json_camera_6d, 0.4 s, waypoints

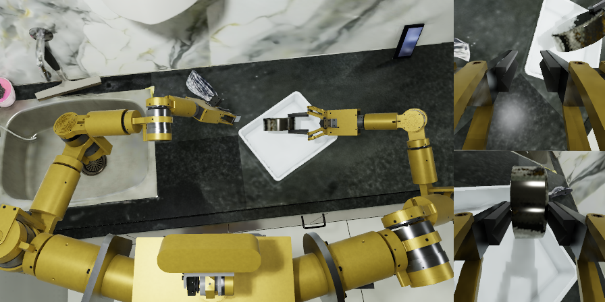R 225 -95 1269, -83 -2 56, -4 -99 -10, 43. L 17 -121 1236, 50 -1 87, 75 50 -43, 29. Camera 1328, -1 -31 -95
{"right": {"position": [0.225, -0.095, 1.269], "rotation": [-0.554, 0.111, -0.825, -0.044, -0.994, -0.104], "gripper": 0.043}, "left": {"position": [0.017, -0.121, 1.236], "rotation": [0.427, -0.868, -0.253, 0.752, 0.497, -0.433], "gripper": 0.029}}

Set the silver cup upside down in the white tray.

{"right": {"position": [0.224, -0.086, 1.294], "rotation": [-0.436, 0.739, -0.513, -0.377, -0.668, -0.642], "gripper": 0.000}, "left": {"position": [0.017, -0.121, 1.236], "rotation": [0.428, -0.868, -0.253, 0.752, 0.497, -0.433], "gripper": 0.030}}
